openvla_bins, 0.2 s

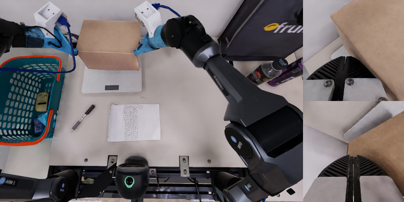R -24 -227 531, -39 -28 88, -77 62 -15, 0. L -278 -236 540, 39 -32 86, 77 63 -11, 0. Camera 583, -1 -28 -96

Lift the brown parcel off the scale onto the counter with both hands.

129 128 128 128 129 128 0 128 128 128 129 127 128 0
